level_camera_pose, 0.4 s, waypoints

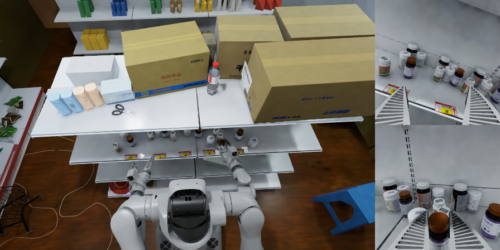R 221 1178 637, -21 34 92, 97 0 22, 40. L -279 1136 487, -5 37 93, 93 -31 17, 119. Camera 1304, -1 84 55, 100 1 0
R555795409479534592597500522040 L430784372495537593593469517119

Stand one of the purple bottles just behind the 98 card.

R570796423497534594600500504033
